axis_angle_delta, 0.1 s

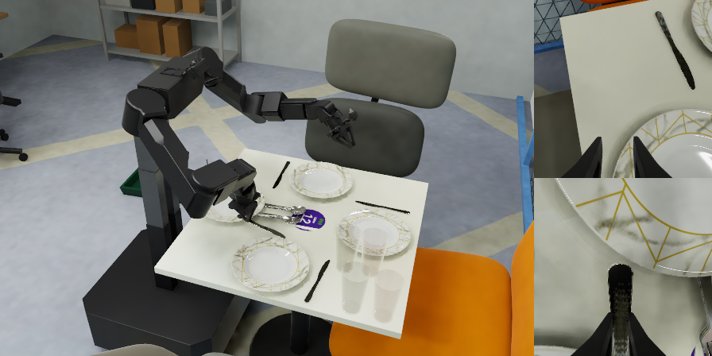R 311 -121 59, 5 14 -99, 28 95 15, 11. L 564 345 148, 72 -19 -67, -25 -97 1, 22. Camera 880 -1459 1221, -29 77 -56, 94 35 0

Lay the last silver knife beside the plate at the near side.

right position: -7.0 -2.4 0.2; rotation: 0.35 0.00 0.94 8.5; gripper: 0.0
left position: 0.0 0.0 0.0; gripper: 2.2
